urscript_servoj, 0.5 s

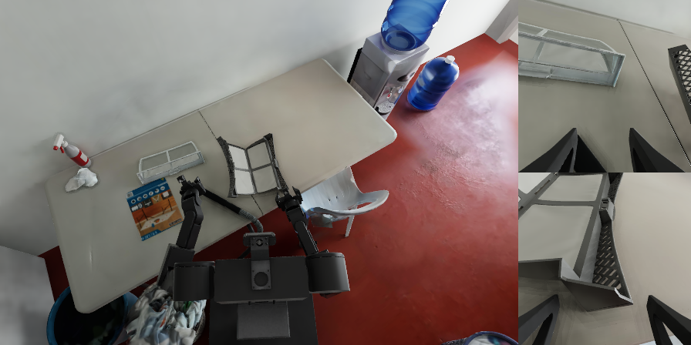R joints -1 12 18 -95 1 -2 30, 459 -147 38, 89 15 -43, 26 -94 22, 78. L joints 10 -25 -14 103 40 36 -34, 501 296 122, 89 7 -45, 24 -91 33, 45. Camera -113 2 1361, 46 -1 -89, -5 -100 -1
servoj([-0.0214, 0.2041, 0.3221, -1.6654, 0.0235, -0.0402, 0.5149]) # right
rq_move(56) # right
servoj([0.1704, -0.4302, -0.2476, 1.7963, 0.6971, 0.6320, -0.5873]) # left
rq_move(141) # left

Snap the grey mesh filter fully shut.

servoj([-0.0478, 0.1844, 0.3265, -1.6040, 0.0190, -0.0378, 0.4909]) # right
servoj([0.0781, -0.6464, -0.4176, 1.8204, 0.6781, 0.1596, -0.3942]) # left
rq_move(138) # left
